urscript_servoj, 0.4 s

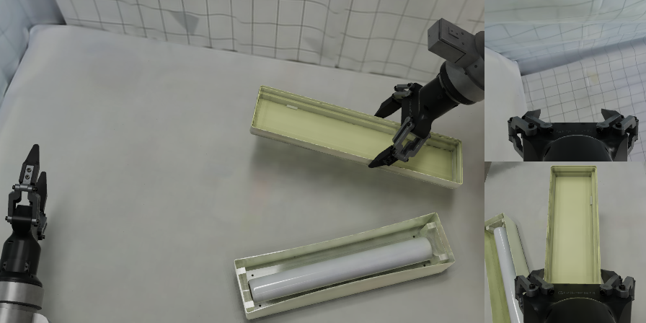R joints 37 63 -119 67 75 2 -59, 504 -166 124, -19 48 -86, 98 0 -21, 90. L joints 122 -69 -31 -121 -101 -24 22, 357 312 197, 99 14 0, 3 -20 98, 101. Camera 67 -35 990, 39 7 -92, 18 -98 0
servoj([0.6380, 1.1005, -2.0800, 1.1695, 1.3013, 0.0282, -1.0238]) # right
rq_move(29) # right
servoj([2.1351, -1.2033, -0.5416, -2.1058, -1.7685, -0.4110, 0.3839]) # left
rq_move(3) # left

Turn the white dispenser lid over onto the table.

servoj([0.6184, 1.0863, -2.1132, 1.1500, 1.1162, 0.1736, -0.9707]) # right
rq_move(132) # right
rq_move(0) # left
